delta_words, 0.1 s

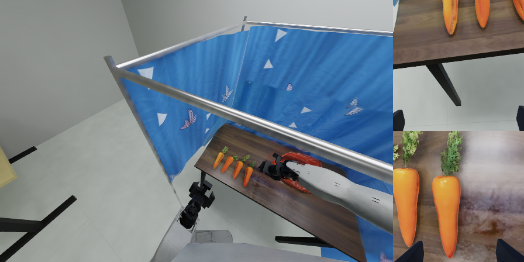R 420 717 298, -8 93 35, 84 25 -48, 56. L 51 736 202, 39 61 69, 81 12 -57, 89. Base. Camera 864, 0 75 66, 100 0 0

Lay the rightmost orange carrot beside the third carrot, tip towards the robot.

R left 1 tipaway 0 open 1 L right 0 B500500500
